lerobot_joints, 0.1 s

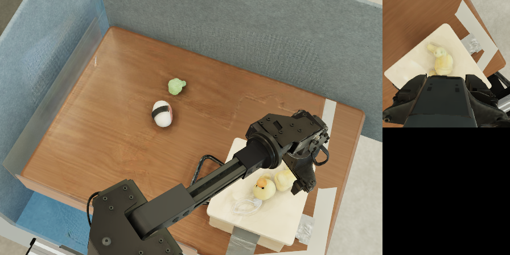R joints -28 16 -3 -2 76 5, 316 -170 163, -3 1 -100, -53 -85 1, 50. Camera 7 -155 871, 40 20 -90, 45 -89 0
{"j1.pos": -27.9, "j2.pos": 16.3, "j3.pos": -3.3, "j4.pos": -2.1, "j5.pos": 76.1, "j6.pos": 5.0, "grip.pos": 98}

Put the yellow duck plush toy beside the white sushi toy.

{"j1.pos": -27.7, "j2.pos": 16.5, "j3.pos": -3.0, "j4.pos": -1.7, "j5.pos": 75.8, "j6.pos": 4.7, "grip.pos": 100}
